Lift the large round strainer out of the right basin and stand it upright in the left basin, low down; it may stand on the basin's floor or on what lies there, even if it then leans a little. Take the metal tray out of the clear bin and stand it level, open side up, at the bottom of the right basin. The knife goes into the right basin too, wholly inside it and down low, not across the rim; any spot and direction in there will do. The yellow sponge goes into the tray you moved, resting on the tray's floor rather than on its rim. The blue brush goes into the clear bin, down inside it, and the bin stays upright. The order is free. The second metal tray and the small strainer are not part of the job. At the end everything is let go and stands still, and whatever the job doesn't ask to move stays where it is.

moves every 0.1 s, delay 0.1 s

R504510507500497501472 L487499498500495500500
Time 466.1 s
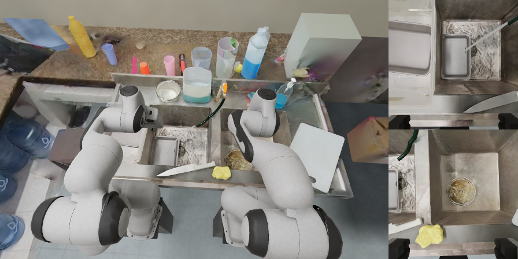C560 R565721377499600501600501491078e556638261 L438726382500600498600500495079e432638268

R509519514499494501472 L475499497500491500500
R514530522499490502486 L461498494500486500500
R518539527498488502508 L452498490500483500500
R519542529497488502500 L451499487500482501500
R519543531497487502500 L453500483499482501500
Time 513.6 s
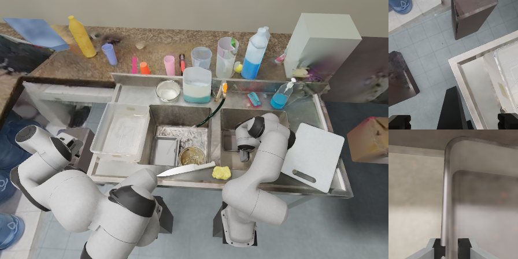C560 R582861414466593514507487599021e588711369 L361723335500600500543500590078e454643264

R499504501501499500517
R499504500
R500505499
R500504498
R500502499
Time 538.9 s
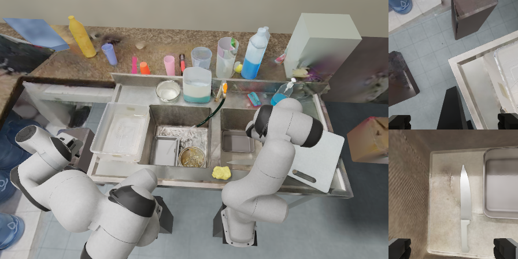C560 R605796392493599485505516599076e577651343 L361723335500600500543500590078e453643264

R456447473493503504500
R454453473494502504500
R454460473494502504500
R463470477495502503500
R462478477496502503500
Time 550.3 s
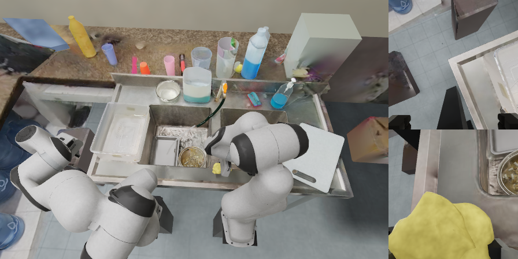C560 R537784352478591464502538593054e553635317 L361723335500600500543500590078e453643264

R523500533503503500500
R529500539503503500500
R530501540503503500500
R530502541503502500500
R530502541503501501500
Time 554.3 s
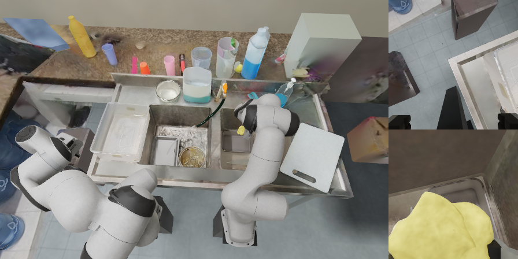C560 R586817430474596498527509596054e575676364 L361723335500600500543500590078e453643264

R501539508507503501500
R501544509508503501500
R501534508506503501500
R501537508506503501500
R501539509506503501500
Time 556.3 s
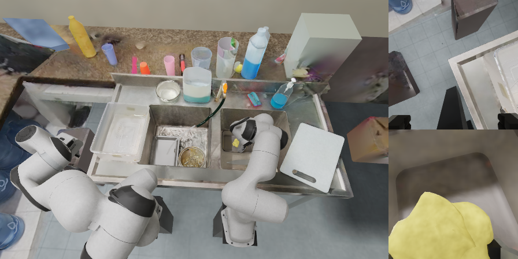C560 R585864430472596506533503594054e583719371 L361723335500600500543500590078e453643264

R502508507503499500500
R502505507503500500500
R501502506503500500500
R501500506503500500525
R501498506503500500525
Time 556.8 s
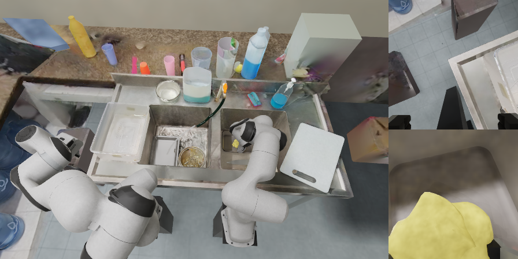C560 R586867431473596507532503595058e582722371 L361723335500600500543500590078e453643264

R501498506503500500515
R501498506
R501498504
R501499502
hold
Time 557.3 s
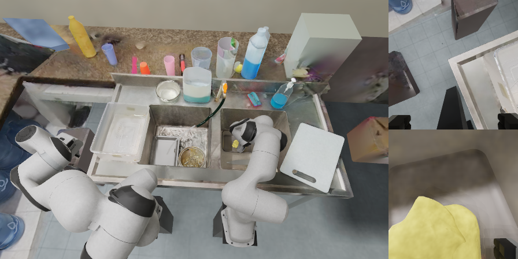C560 R586866432473596509533501595076e583722370 L361723335500600500543500590078e453643264

hold
hold
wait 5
R503488499
R507477497
R508461496499501500495
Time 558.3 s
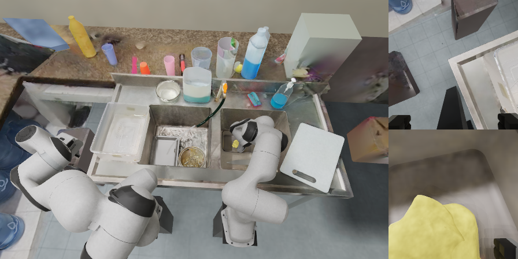C560 R586866433473596510533500595076e584721370 L361723335500600500543500590078e453643264

R509446493499503500495
R507429489498507500495
R505418486498511500495
R502410482497514500495
R498430481497511501495
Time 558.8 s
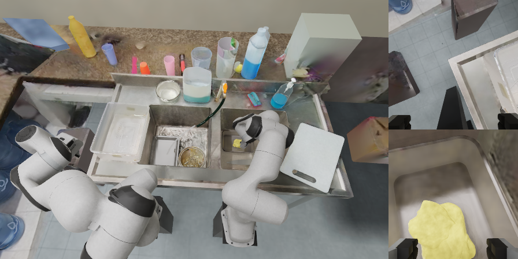C560 R590851435475596513537497593059e586708370 L361723335500600500543500590078e453643264

R497429478497512501495
R498428477497513500495
R499421477497515500500
R500414477497516500495
R499432479497513500495
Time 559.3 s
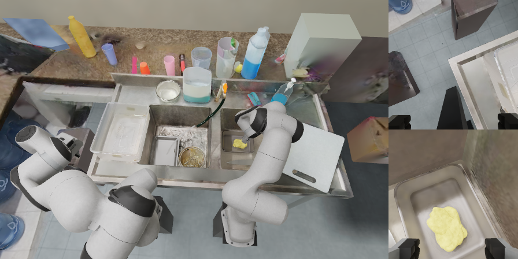C560 R591827433477596516549497587055e585686365 L361723335500600500543500590078e453643264

R500430478497513500496
R500429477496514500500
R500423478496516500500
R500416485496518500511
R500411490496519500500
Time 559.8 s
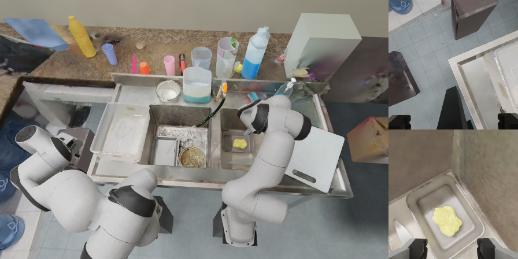C560 R594804431482597519561496579045e580667357 L361723335500600500543500590078e453643264

R502414502496520500500
R504420512496521500500
R506438521497520501500
R507455527497518501500
R509469533497517501500
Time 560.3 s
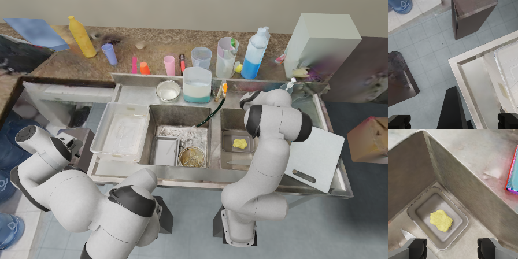C560 R596777437489597521577495564046e571652347 L361723335500600500543500590078e453643264

R507483524496512501500
R508491529497511501500
R509497535497511500500
R511499543497512500500
R509501535497510500500
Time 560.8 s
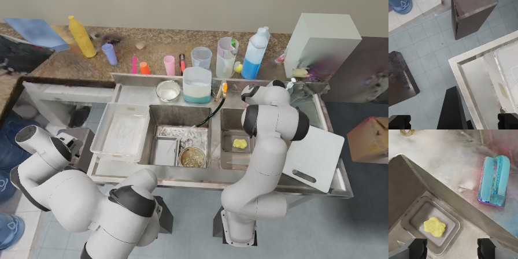C560 R599769448492597522584495553046e569654349 L361723335500600500543500590078e453643264

R509503539497510500500
R510504541497510500500
R511504544497510500500
R509503538497508500500
R508503534497508500500
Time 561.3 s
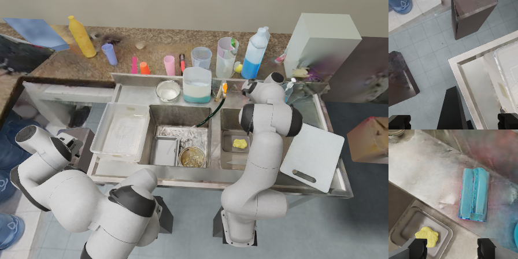C560 R603770462495597523589494545046e569662356 L361723335500600500543500590078e453643264

R507503530497507500500
R505502527497507500500
R504501524497506500500
R503500520498505500500
R502499517498505500500
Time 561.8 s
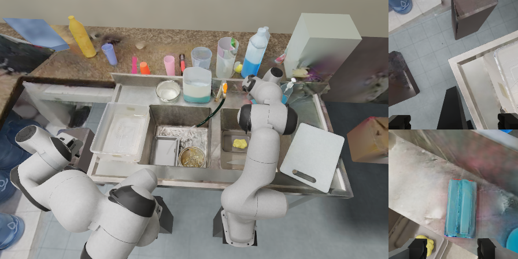C560 R605771471496597522592495540046e569669361 L361723335500600500543500590078e453643264

R502499514498504500500
R501498513497504500500
R501498512497504500500
R501498512497504500500
R500498509498504500500
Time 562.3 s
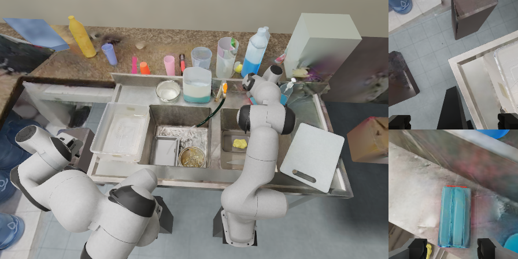C560 R606772476497597522593495537046e570673364 L361723335500600500543500590078e453643264

R499498506498503500500
R499498503497503500500
R498497502497503500500
R498497501497502500500
R498497501498502500500
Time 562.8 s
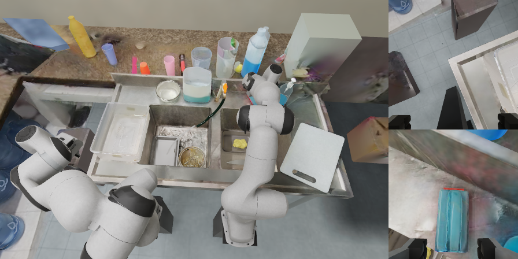C560 R606772477497597522593495536046e570675365 L361723335500600500543500590078e453643264

R498497501
R498498501
hold
hold
hold
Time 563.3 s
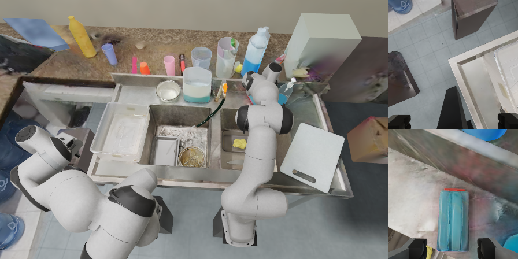C560 R606771478497598521594495535046e569675365 L361723335500600500543500590078e453643264

hold
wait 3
R500512506500501500500
R500523511500503500500
R501524512
R501528512
